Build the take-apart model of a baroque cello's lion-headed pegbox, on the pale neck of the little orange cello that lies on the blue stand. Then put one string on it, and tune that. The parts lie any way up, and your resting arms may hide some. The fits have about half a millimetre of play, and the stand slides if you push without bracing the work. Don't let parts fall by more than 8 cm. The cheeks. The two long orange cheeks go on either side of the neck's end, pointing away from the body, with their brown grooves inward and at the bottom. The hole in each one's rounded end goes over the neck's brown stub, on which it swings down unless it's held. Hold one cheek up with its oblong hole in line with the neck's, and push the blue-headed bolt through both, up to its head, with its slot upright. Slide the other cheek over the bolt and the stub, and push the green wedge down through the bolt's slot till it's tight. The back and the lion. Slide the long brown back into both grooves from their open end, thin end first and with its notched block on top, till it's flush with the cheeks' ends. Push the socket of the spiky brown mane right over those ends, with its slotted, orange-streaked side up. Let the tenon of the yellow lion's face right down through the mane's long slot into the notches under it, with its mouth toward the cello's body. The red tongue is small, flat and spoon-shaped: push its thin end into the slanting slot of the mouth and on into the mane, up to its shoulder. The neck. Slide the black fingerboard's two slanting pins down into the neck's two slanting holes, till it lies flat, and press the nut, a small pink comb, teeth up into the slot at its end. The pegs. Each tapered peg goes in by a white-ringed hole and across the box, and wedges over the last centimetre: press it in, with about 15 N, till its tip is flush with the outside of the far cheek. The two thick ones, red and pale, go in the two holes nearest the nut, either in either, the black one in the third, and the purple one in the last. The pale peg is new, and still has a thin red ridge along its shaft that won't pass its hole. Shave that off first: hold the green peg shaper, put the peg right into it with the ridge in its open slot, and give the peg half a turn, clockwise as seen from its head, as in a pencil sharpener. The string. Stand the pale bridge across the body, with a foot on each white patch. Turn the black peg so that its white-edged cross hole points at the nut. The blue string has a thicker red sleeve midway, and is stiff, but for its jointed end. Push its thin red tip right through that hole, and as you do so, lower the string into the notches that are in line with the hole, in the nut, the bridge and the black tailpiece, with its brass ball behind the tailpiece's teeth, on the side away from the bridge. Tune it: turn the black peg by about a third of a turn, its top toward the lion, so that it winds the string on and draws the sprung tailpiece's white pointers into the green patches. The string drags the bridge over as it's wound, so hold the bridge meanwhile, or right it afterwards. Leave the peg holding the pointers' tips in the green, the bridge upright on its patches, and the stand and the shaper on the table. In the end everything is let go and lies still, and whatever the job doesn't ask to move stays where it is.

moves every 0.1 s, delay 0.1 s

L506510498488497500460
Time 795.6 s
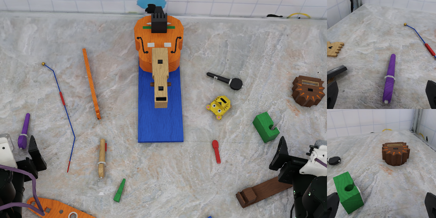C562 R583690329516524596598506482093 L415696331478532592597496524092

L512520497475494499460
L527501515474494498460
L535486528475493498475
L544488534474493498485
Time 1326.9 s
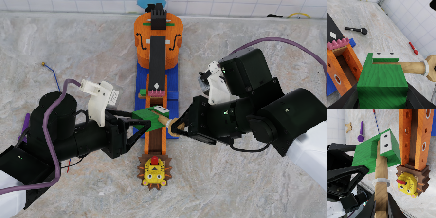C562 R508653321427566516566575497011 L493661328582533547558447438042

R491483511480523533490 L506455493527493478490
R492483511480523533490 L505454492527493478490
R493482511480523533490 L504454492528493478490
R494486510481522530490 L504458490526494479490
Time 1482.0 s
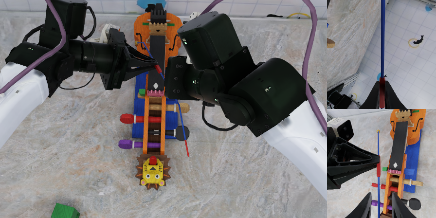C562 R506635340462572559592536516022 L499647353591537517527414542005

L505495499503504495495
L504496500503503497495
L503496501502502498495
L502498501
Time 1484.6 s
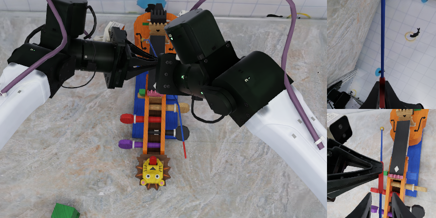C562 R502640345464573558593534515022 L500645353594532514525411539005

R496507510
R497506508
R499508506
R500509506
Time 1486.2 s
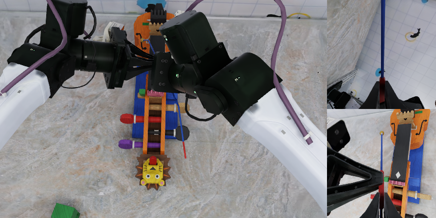C562 R501642348464572560593535514005 L500645353593533514525411539005

hold
hold
hold
hold
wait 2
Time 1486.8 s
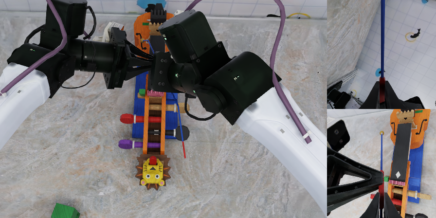C562 R501642348464572559593534514005 L500646353593533514525411539005

hold
hold
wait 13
R499498499 L500499500501500500514
R497499498501499500495 L500499500501500500511
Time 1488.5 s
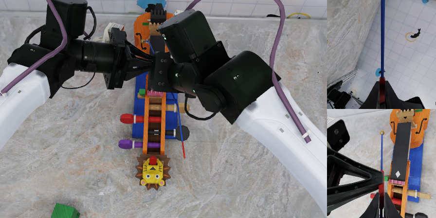C562 R501642348464573559593534514005 L500646353593533514525412539007

R498498498 L500499500501500500508
L501498501
L486496496501501501500
L472495491501502502500
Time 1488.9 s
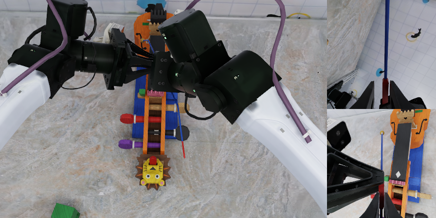C562 R501642348464572559593534514005 L500646352593533514526411538016

R500498520511504497495 L466503482506507506500
R501495542521509494495 L463511475510511509500
R502502565531515490495 L472534463517518516500
R502515579534518486495 L483552452522526522500
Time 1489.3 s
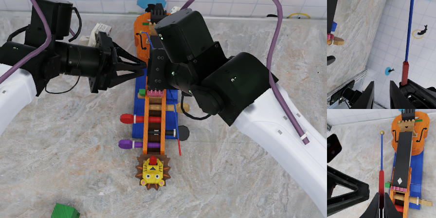C562 R500639354468564570594531515005 L491649348591540512536410526016

R503530582532519482495 L488562446523528524500
R505532580531519482495 L488564449524527525500
R506528568528517484495 L491555453520524522500
R507523558524515487495 L492545461518521519500
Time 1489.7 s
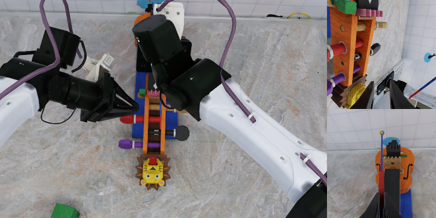C562 R498652375489548587599511506005 L488669332580559499559420495016

R506521537517511492495 L493531471513515514500
R504523519511507495495 L494523477509511510500
R505525504506504497495 L496511486504506506500
R505531496503503496495 L498504492501503502500
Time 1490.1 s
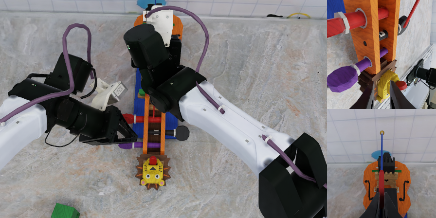C562 R498661383498538593600504500005 L487678324572569495567429477016

R504526496501502496495 L499499497
R504515499502502497495 L499499497
R502505501503501499495 L499499497
R502505500 L499499497
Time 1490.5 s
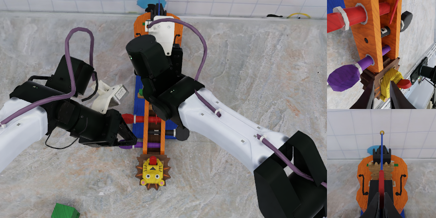C562 R499664382499538593600503499005 L487678324572569495567429476016

R502508500 L499499497
R503508499 L499499497
R502506499 L499499497
R501503500 L499499497
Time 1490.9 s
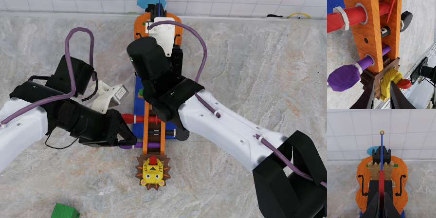C562 R500666382500537593600502499005 L487678324572569495567429476016

L499499498
L500499498
hold
R499502499
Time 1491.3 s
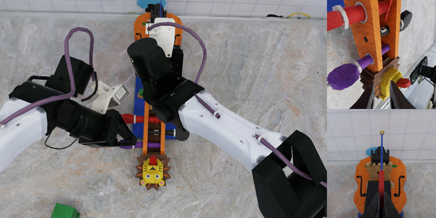C562 R500665382501536593600502498005 L487677324572569495567429476016

R500502499
R500503499
R500503500
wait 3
R499505498498500500495
R498510496497500499495
R498510496496500499495
R499511495496500499495
